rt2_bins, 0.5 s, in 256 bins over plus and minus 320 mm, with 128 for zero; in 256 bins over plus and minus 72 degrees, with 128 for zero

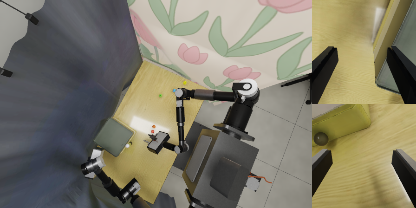R 363 70 103, 70 14 -70, -23 -88 -41, 50. L 568 293 293, 6 9 -99, 20 -98 -8, 40. Camera 353 -54 1359, 5 -11 -99, -90 -43 0

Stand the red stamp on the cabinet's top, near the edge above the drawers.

0 114 114 119 92 142 100 101 127 129 128 129 129 128 0
